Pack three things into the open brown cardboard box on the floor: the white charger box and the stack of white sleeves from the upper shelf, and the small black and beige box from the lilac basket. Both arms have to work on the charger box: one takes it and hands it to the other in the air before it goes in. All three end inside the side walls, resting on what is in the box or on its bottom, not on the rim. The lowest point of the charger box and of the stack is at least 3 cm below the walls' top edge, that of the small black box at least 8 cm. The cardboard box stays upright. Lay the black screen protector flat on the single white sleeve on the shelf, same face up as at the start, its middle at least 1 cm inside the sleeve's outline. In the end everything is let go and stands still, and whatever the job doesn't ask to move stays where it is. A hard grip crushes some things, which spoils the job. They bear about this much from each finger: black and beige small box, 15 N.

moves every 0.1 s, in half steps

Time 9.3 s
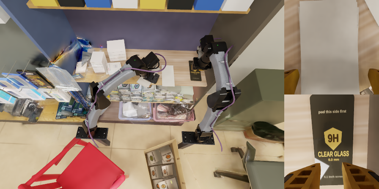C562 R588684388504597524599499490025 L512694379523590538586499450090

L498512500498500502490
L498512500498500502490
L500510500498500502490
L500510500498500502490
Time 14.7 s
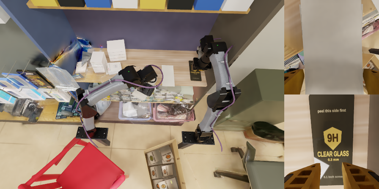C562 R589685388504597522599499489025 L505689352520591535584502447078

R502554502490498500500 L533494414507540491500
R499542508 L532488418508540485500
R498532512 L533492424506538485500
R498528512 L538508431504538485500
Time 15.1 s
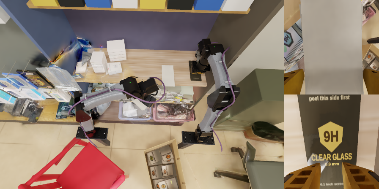C562 R589692387504599517599498489025 L508693338526591533573504432078

R498524511506496501500 L542522433502538488500
R489512508508496501500 L541532437500538488500
R481512505506496501500 L543532437498536486500
R472512502 L545530440498536486500
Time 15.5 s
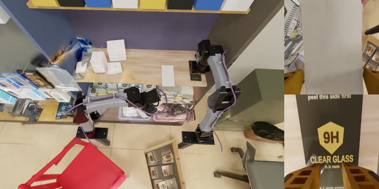C562 R589693387504598518599498490025 L512704329528592528561506421078

R467512499 L545528440496534485500
R461512496 L545532440496534485500
R458512492 L545538440496534486500
R462512490 L545542440496534488500
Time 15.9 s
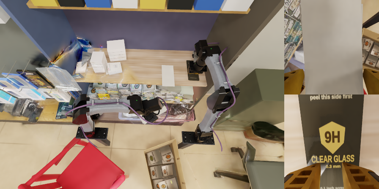C562 R584692387503598520600499491025 L515713321532592523550505413078

R464514488 L548546442494534489500
R472504488 L546554442494534491500
R480496489 L545566440493532493500
R488486490498502498540 L543572439493532495500
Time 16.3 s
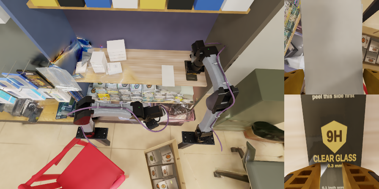C562 R581692387503598521600499491034 L519723314535592519538504408078

R495476493498502500540 L543570439493532495500
R497472494498502498540 L543568439493532493500
R497480492496500499525 L543566439493532493500
R498496490491500497516 L541568437493532493500
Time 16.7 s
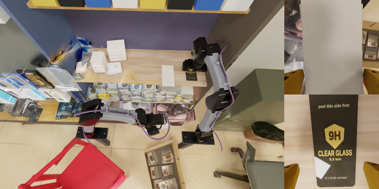C562 R581686387502597524600500491086 L522735307536592513526503404078

R498506490491500497500 L538568435493532495500
R499510492493500497500 L536568436493530495500
R497510494494500499500 L536568436493530495500
R497510496 L534570434491530495500
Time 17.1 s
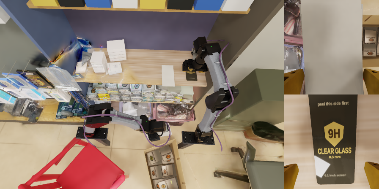C562 R581686386502598522600500491087 L525746299536593508514503401078

R497510496 L532572434491530495500
R498508498 L530572433491530495500
R498504498 L528572433491530495500
L528570431493530495500
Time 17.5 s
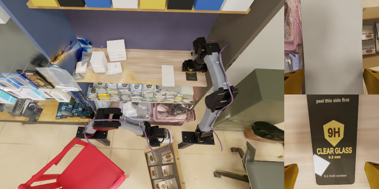C562 R581687386503598520600499491087 L528758291536593503503502400078

L526570431493530493500
L528570431491528493500
L530568431491528493500
L530568431491528493500
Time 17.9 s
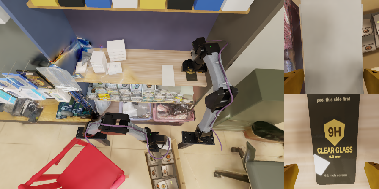C562 R580687386503598520600499491087 L528772283534594499492502400078

L535562428491528491500
L543556424490528489500
L545552424490528487500
L541554425490528487500
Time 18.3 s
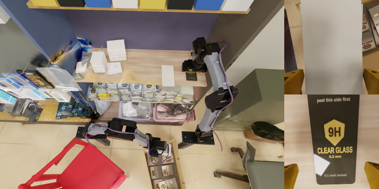C562 R580687386503598520600499491087 L530784275534594495482502402078

L535558426490528489500
L533562426491528491500
L533562426491528491500
L531562424491528491500
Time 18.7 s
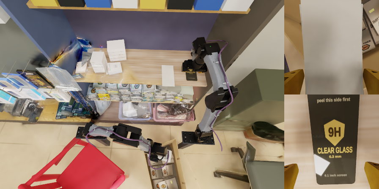C562 R580687386503598520600499491087 L531795267534594492472502404078

L527562425489528492500
L525564425489528492500
L521566428489526492500
L520572444491520491500
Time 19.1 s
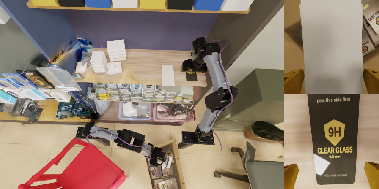C562 R580687386503598520600499491087 L533807260535593488463502407078

L516576459491516493500
L516580471491512495500
L514582475491510495500
L514582475489508494500
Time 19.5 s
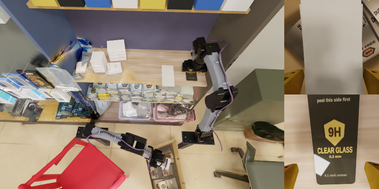C562 R580687386503598520600499491087 L533821258535593487461502408078

L514578475489508494500
L513552478489508496500
L513544478489508496500
L516538475489508496500
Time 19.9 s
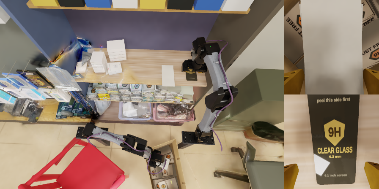C562 R580687386503598520600499491087 L533832258535593487461502408078

L518540475489508494500
L509536478491508497500
L501534482492508499500
L503528481492508499500
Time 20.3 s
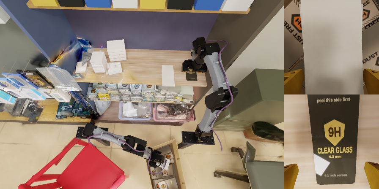C562 R580687386503598520600499491087 L534837258536592486461502408078

L505524481491508497500
L503522481492508499500
L501522482492508499500
L501524482492508499500
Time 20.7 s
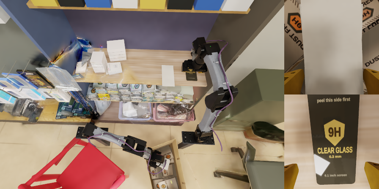C562 R580687386503598520600499491087 L534840258537592486461502408078

L501524482492508499500
L499518482492508501500
L499512482492508501500
L499506482492508501500
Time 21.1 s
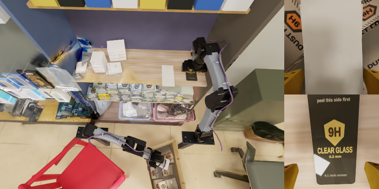C562 R580687386503598520600499491087 L534842258537592486461502408078

L499504482492508501500
L497506482492508501500
L497506482492508501500
L498506486494508501500
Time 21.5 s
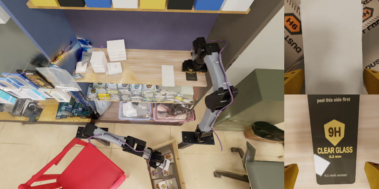C562 R580687386503598520600499491088 L535842256537591483459500409078

L496504490496506501500
L497502494
hold
hold
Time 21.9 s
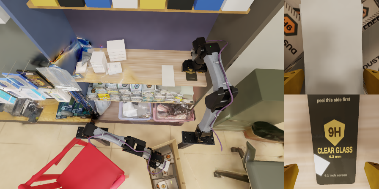C562 R580687386503598520600499491087 L534843255536591481457498410078

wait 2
L500506500
L500512500
L500514500
L498516500
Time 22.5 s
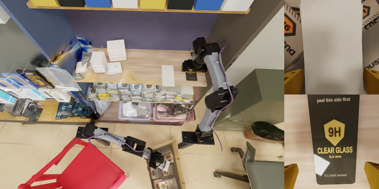C562 R580687386503598520600499491088 L534844255537591481457498410078

L498516500
L498514500
L498514502
L496516503
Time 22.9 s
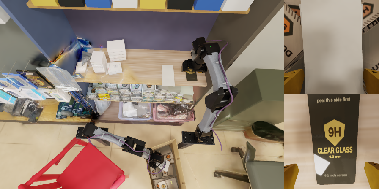C562 R580687386503598520600499491088 L535847255538591481457499410078

L496516503
L494518503
L490522504503498506505
L485524506503498508500
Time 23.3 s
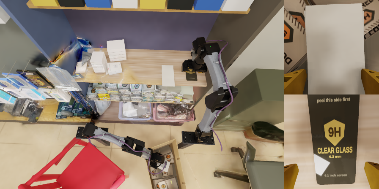C562 R580687386503598520600499491088 L538847254540589480457499410070

L477530508504498510505
L471536511504498512500
L467538511504498512500
L462542514506498513500
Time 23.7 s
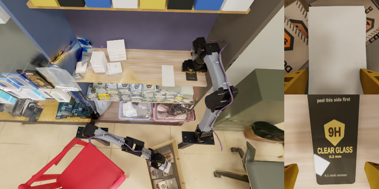C562 R580687386503598520600499491088 L540847253542588478456499410067

L456548517506498515500
L500500500500500500500
L500500500
L494502503
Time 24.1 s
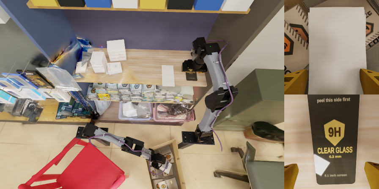C562 R580687386503598520600499491088 L541847252543587477456498410067

L494502503
L494502503
L494500503
L494500503500500502524
L494502503500500502524
L492502503500500502513
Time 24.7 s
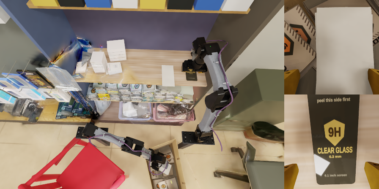C562 R580687386503598520600499491088 L541847252543587477456498410090

L492502503
L492502503
L494500503
L494472503
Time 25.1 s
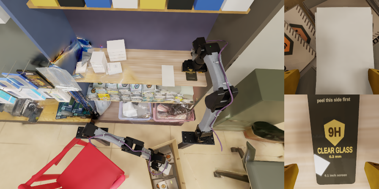C562 R580687386503598520600499491088 L541847252543587477456498410090

L494444503
L502404502
L533364491499500492500
L564372482495500483500
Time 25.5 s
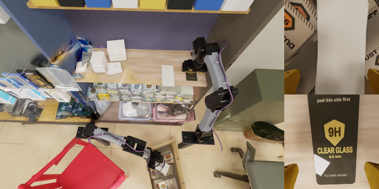C562 R580687386503598520600499491088 L533840255534592480456497410090

L567362477493500479500
L554364481495500483500
L533356489496500488500
L546340485496500485500
